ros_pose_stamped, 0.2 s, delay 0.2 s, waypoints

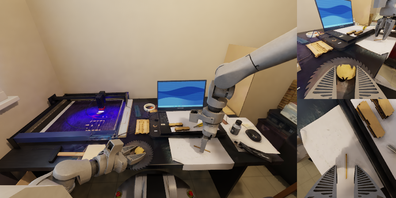R 200 -259 28, 0 0 -100, 87 -49 0, 53. L 178 83 19, 62 -63 -47, -71 -70 0, 56. Base. Camera -237 25 571, 87 1 -49, 0 -100 -2
right_pose: {position: {x: 0.1999, y: -0.2592, z: 0.0280}, orientation: {x: -0.863, y: -0.505, z: 0.000, w: 0.002}}
right_gripper: {position: 0.0531}
left_pose: {position: {x: 0.1779, y: 0.0829, z: 0.0191}, orientation: {x: 0.792, y: -0.330, z: 0.473, w: 0.200}}
left_gripper: {position: 0.0563}
base: {forward: 0.0000, left: 0.0000, turn_left: 0.000}

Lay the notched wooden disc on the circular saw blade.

right_pose: {position: {x: 0.2023, y: -0.2606, z: 0.0244}, orientation: {x: -0.866, y: -0.501, z: 0.000, w: 0.000}}
right_gripper: {position: 0.0135}
left_pose: {position: {x: 0.1778, y: 0.0835, z: 0.0184}, orientation: {x: 0.792, y: -0.327, z: 0.477, w: 0.196}}
left_gripper: {position: 0.0692}
base: {forward: -0.0007, left: -0.0006, turn_left: 0.000}
